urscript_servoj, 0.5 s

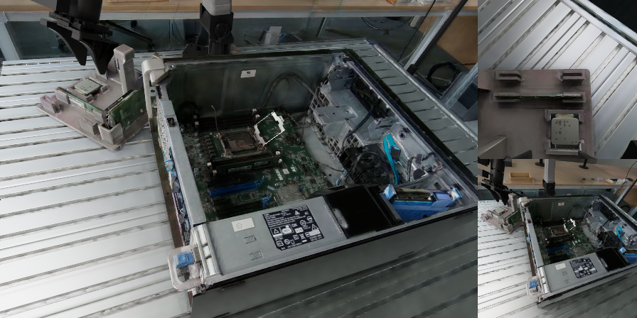R joints -48 91 59 -33 -19 -30, 246 -223 74, 50 -8 -86, -23 -97 -4, 55. Camera 746 186 497, -65 -6 -76, -25 96 15
servoj([-0.8368, 1.5846, 1.0277, -0.5810, -0.3255, -0.5186])
rq_move(67)

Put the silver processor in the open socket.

servoj([-0.8374, 1.5855, 1.0291, -0.5281, -0.3371, -0.5238])
rq_move(63)
